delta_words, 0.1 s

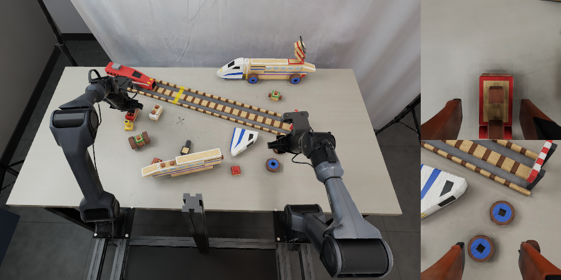R 240 731 413, -4 87 50, 100 0 8, 51. L -353 854 651, 6 96 28, 97 1 -25, 52. Camera 903, -1 86 50, 100 2 0

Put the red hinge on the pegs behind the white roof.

R right 0 tipaway 0 open 1 L right 2 down 15 near 1 tipnear 1
